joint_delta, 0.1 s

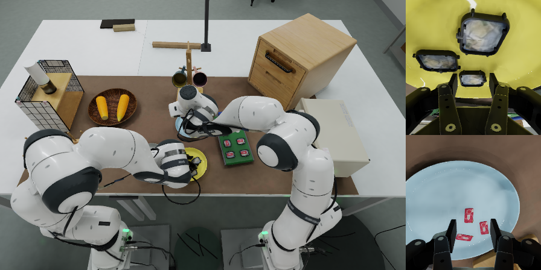R joints 23 27 16 -104 -27 142 -90, 553 48 53, 27 3 -96, 50 85 17, 47. L joints -5 2 -50 -143 -151 176 -26, 329 14 20, 35 -53 -77, 83 56 -1, 48. Camera -156 -12 1037, 53 -2 -85, -1 -100 2

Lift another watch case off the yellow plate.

R500499500499500500500498 L500500500500501500498496
